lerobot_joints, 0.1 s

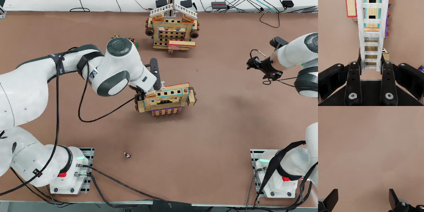R joints -92 66 109 -152 -75 112 95, 419 -410 202, 25 5 -97, -49 -86 -17, 88. L joints -37 -14 -14 -140 -7 132 34, 289 141 251, 3 -10 -99, -99 -16 -2, 32. Camera -49 58 1044, 33 1 -95, 1 -100 -1
{"right_j1.pos": -92.2, "right_j2.pos": 66.4, "right_j3.pos": 109.0, "right_j4.pos": -152.4, "right_j5.pos": -75.2, "right_j6.pos": 112.1, "right_j7.pos": 95.5, "right_grip.pos": 100, "left_j1.pos": -36.9, "left_j2.pos": -13.7, "left_j3.pos": -14.2, "left_j4.pos": -140.1, "left_j5.pos": -7.3, "left_j6.pos": 132.3, "left_j7.pos": 33.8, "left_grip.pos": 36}

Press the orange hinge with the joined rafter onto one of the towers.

{"right_j1.pos": -92.2, "right_j2.pos": 66.4, "right_j3.pos": 109.0, "right_j4.pos": -152.4, "right_j5.pos": -75.2, "right_j6.pos": 112.1, "right_j7.pos": 95.5, "right_grip.pos": 100, "left_j1.pos": -36.3, "left_j2.pos": -11.7, "left_j3.pos": -15.1, "left_j4.pos": -137.1, "left_j5.pos": -4.7, "left_j6.pos": 128.0, "left_j7.pos": 31.2, "left_grip.pos": 0}
